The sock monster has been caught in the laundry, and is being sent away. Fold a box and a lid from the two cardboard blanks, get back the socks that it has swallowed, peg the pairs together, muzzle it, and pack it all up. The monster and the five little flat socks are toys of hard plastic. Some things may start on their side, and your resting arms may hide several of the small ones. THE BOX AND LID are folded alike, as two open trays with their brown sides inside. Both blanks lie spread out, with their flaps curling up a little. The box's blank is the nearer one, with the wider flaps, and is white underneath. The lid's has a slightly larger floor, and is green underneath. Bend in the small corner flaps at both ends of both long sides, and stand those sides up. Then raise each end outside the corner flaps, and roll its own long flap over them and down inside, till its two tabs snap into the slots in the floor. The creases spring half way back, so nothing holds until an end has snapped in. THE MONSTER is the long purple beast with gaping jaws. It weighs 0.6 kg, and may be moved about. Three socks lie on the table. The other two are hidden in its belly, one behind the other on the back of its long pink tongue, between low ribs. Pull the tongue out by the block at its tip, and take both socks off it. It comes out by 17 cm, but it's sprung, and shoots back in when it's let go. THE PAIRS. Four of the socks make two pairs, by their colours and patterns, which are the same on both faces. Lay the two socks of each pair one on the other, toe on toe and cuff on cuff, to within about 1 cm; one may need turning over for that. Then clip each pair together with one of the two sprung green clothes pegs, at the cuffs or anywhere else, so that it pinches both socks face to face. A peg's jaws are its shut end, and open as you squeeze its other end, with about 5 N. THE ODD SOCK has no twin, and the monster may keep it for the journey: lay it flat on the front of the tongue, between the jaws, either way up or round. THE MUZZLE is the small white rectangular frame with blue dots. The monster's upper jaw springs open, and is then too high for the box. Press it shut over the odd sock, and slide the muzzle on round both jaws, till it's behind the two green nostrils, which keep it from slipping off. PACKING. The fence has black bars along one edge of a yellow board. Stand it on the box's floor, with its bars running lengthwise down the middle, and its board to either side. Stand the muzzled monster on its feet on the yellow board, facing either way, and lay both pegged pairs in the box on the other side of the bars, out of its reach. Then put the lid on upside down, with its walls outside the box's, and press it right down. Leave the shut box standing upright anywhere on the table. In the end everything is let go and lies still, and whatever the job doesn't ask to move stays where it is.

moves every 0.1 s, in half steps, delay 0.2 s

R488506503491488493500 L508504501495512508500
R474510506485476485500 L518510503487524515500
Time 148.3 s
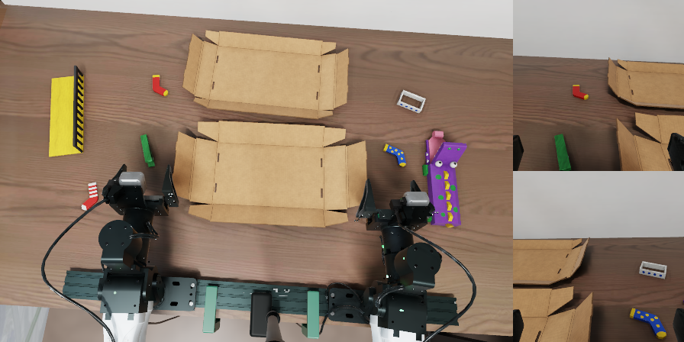C572 R572685307502510600600502498092 L445685315502514599600496498091

R462512509479466479500 L528512504481536521500
R455494509482458475500 L540496505486544525500
R453478509486456473500 L546480505490550527500
R453476511486454471500 L549478507492552527500
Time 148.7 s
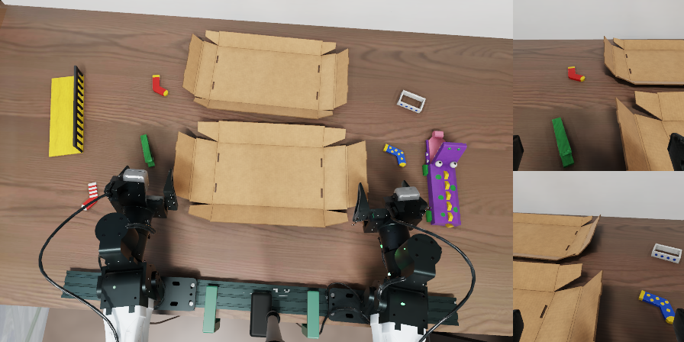C572 R568692308493523597600498508092 L446691315508526596600500491091

R453478511488454471500 L545478507492552529500
R455480513488454471500 L542482505492550529500
R455480513488454471500 L540482505494550528500
R455480513490452473500 L537482508494548526500
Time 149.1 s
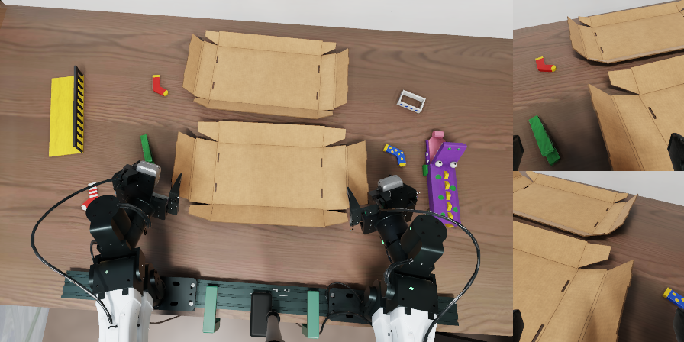C572 R562694308477538589595490529092 L451693315526539588595508469091

R455478515490452473500 L535484510494548526500
R455480517490452473500 L533484510496548526500
R455478519492452472500 L533484512496548526500
R457480521492454474500 L535482512496550526500
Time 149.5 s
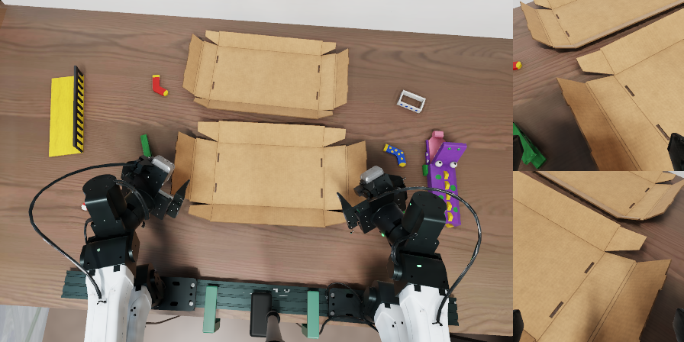C572 R556697309464554576585486551092 L456695315539553576584513448091

R459480521492454474500 L537482514498550526500
R461482523492454474500 L535484514498550526500
R462484525492456474500 L533486514498548526500
R464488524492456474500 L529488516496546526500
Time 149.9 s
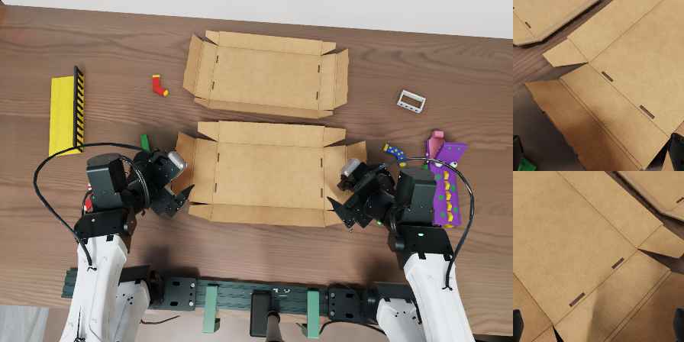C572 R549699309455569557568486572092 L460698315547566558569514429091

R466486526492458474500 L527490518496546526500
R468490526492458474500 L525494520496544526500
R468492528492458476500 L523494520496544526500
R468494528492458476500 L523496518494544524500
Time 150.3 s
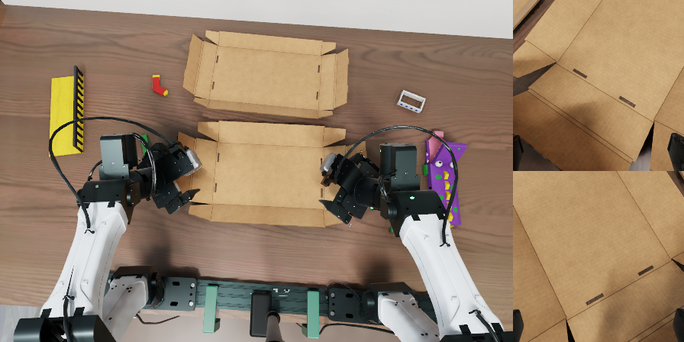C572 R543700310453581535548490587092 L465699315551577539549512414091

R466496528490458477500 L523498520494544524500
R466494530490458477500 L523498520495544522500
R478492528497470484500 L517496519501532516500
R480494527499474486500 L515496517501528514500
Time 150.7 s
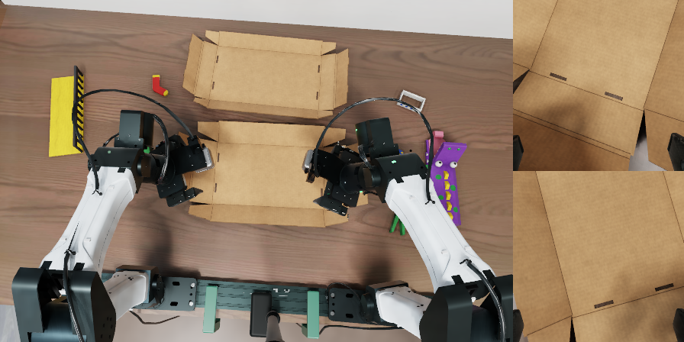C572 R538702310458589514527498596092 L469700316547586519528506404091

R481494521497476488500 L515496513499526514500
R478496524497476488500 L515496515497526514500
R482496523499480490500 L513496515499522510500
R487492519502486494500 L515496517499522510500
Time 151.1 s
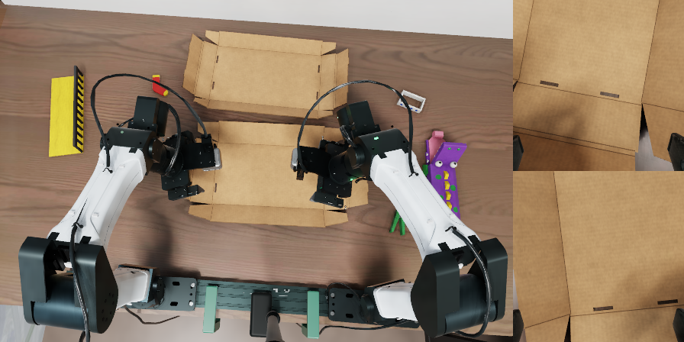C572 R535703312464593503514502599092 L471701316543590509513504401091

R493492518504492498500 L517498515495526512500
R495490516506494500500 L519500515493528515500
R493490516504496500500 L515498515499522510500
R493490515 L509496515502514506500
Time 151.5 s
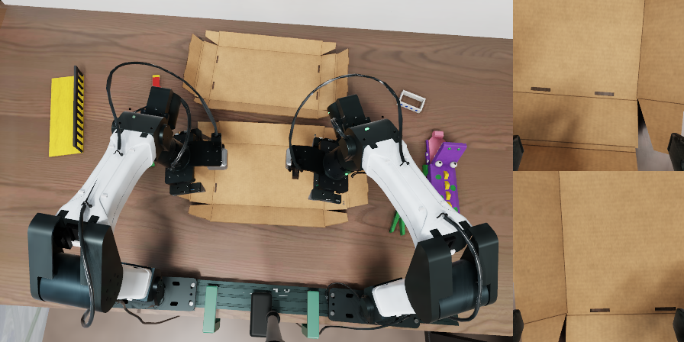C572 R534703313467594499508503600092 L472702317537593500503499400091

R493490515 L507494512504508502500
R493492515 L507494512504506500500
R493492515 L509494509504506500500
R493492515 L509494509502506500500
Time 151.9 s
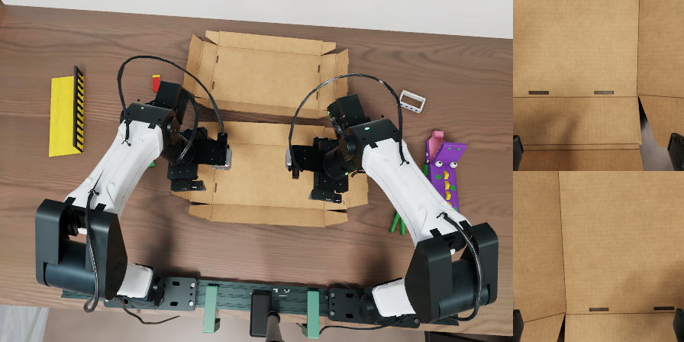C572 R534703313467594500508503600092 L473702318534594497497497400091

R493492515 L509494509
R493492515 L509494509
R495492510 L509494509
R496494506 L509494507
R498498504 L509494507
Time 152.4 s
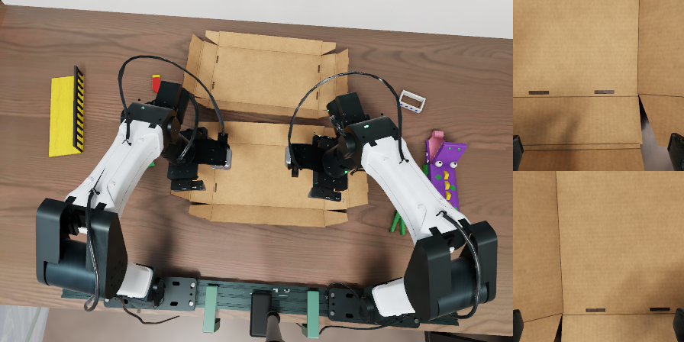C572 R533702314467594500507503600092 L473703318533594496497497400091

L509494509
L509494507
L509494507
L509492507
L509494507
L509492509
L509492509
L509494509
L509494509
L509494509
L509494509
L509494507
L509494509
L507494508
